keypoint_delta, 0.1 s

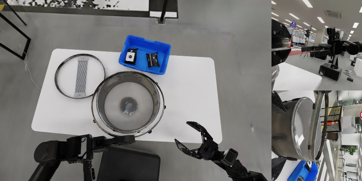R 202 640 1, -75 26 61, 64 0 77, 92. L -16 594 -39, 99 1 16, 3 98 -22, 24. Camera 861, 0 96 28, 100 0 0

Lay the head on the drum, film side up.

R500500500497500497503500504 L500531494499477507501523494
